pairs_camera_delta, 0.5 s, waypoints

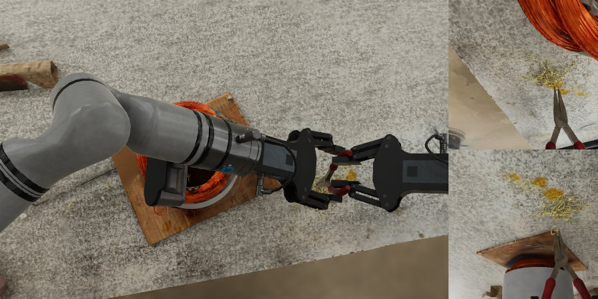R 147 29 646, -88 1 47, -10 97 -21, 22. L 136 31 661, 80 20 56, 11 -97 20, 56. Camera 777, 0 -23 -97

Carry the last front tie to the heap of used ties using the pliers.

R: position x=+1 y=-1 z=+0 rotation rx=+0.3 ry=-3.9 rz=+0.8 grip=+16 | L: position x=+0 y=+1 z=+1 rotation rx=-0.5 ry=+0.2 rz=+0.5 grip=-2
